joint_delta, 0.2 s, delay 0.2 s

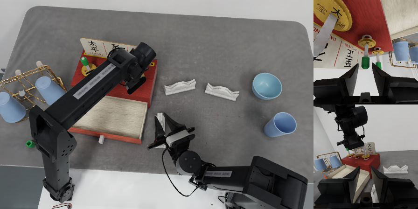R joints 67 88 16 74 37 10, 247 -27 161, 88 47 -2, 46 -86 -20, 32. L joints -34 114 107 -68 -48 102, 426 164 198, 55 52 -66, -74 67 -9, 36. Camera -1 -8 876, 38 0 -92, 5 -100 2

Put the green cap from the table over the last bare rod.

R500500500500500500501 L485440514362520405501
